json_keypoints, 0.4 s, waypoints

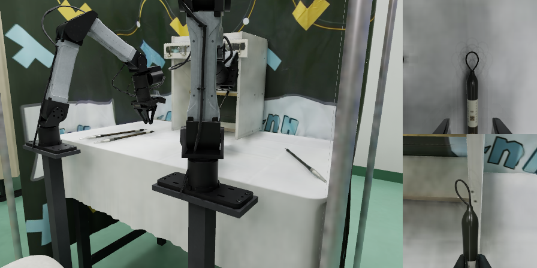R 410 -129 202, 88 12 -45, 12 -99 -3, 6. L 377 234 55, 21 -1 -98, -1 -100 1, 25. Camera -443 -601 237, 81 55 -20, 57 -82 1
{"right": {"points": [304.1, -143.3, 256.2, 408.6, -115.8, 202.3, 411.8, -142.0, 201.6]}, "left": {"points": [351.8, 234.7, 172.1, 376.4, 211.3, 54.9, 376.7, 256.0, 54.6]}}

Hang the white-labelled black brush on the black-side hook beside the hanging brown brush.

{"right": {"points": [277.4, -107.0, 287.5, 395.1, -82.7, 281.3, 397.5, -102.5, 280.7]}, "left": {"points": [351.6, 234.9, 172.1, 376.2, 211.6, 54.9, 376.5, 255.9, 54.5]}}
